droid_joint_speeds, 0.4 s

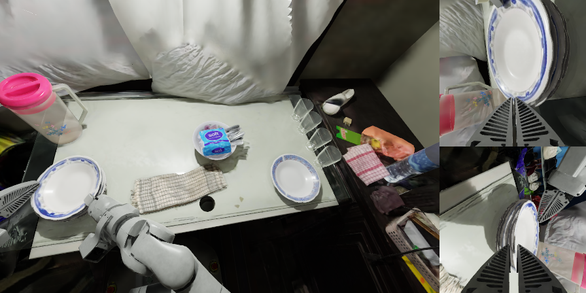R joints -45 -13 -48 -73 -59 13 39, 428 156 89, 54 59 -60, 31 53 79, 14. L joints 50 45 30 -48 46 -36 -13, 503 338 71, 79 -37 -49, -45 21 -87, 3. Base. Camera 222 -117 729, 47 -21 -86, -18 -97 14

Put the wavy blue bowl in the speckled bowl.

[0.01, 0.00, -0.01, 0.01, -0.02, 0.01, -0.01, 1.00, 0.01, 0.02, -0.02, -0.03, -0.02, 0.00, -0.03, 0.97, 0.000, 0.000, 0.000]
